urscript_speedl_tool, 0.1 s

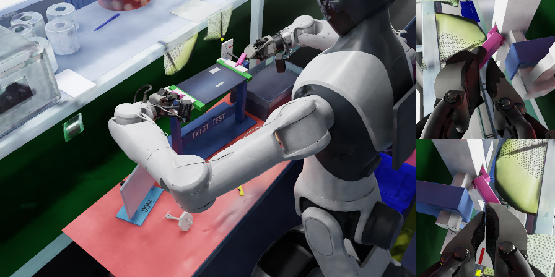R 147 808 1290, -91 27 -31, -25 -96 -8, 0. L -119 802 1031, 44 26 86, -12 96 -24, 0. Camera 1140, 0 69 72, 100 0 0

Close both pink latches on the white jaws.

speedl(in_tool([0.017, 0.025, 0.029, 0.00, 0.00, 0.00]), a=5) # right
rq_move(255) # right
speedl(in_tool([0.006, -0.017, 0.020, 0.00, 0.00, 0.00]), a=5) # left
rq_move(255) # left
